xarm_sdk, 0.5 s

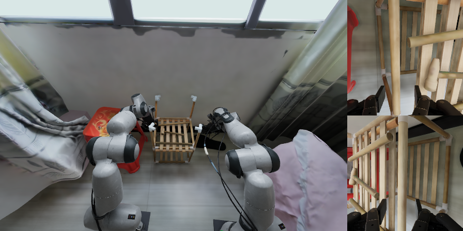R 663 -109 330, 0 73 -69, 8 -69 -72, 52. L 630 272 352, -13 -32 -94, 14 -94 30, 52. Camera -62 64 1337, 66 4 -75, 9 -100 3
right.set_servo_cartesian([662.6, -109.3, 329.5, -133.6, -3.6, 3.3])
right.set_gripper_position(492)
left.set_servo_cartesian([629.8, 272.0, 352.1, 162.4, 9.6, 5.2])
left.set_gripper_position(492)

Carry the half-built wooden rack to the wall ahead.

finish()
